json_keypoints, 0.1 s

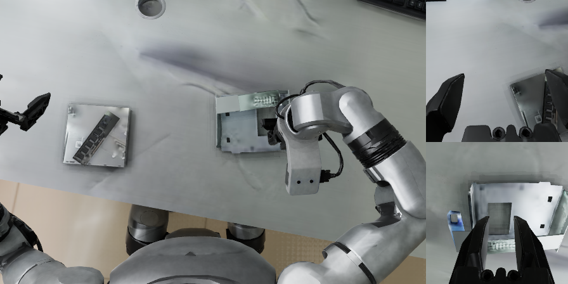R 232 -167 107, -8 2 -100, -5 100 2, 25. L 310 278 157, 73 -32 -60, -36 -93 6, 84. Camera 151 3 718, 12 -8 -99, -1 -100 7
{"right": {"points": [241.3, -169.4, 226.3, 232.8, -189.6, 106.2, 230.6, -144.8, 107.2]}, "left": {"points": [222.4, 316.6, 229.2, 291.5, 229.4, 160.4, 329.2, 326.2, 154.5]}}

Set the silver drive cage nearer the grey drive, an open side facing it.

{"right": {"points": [247.4, -206.7, 217.0, 242.1, -228.4, 97.0, 241.0, -184.3, 97.2]}}
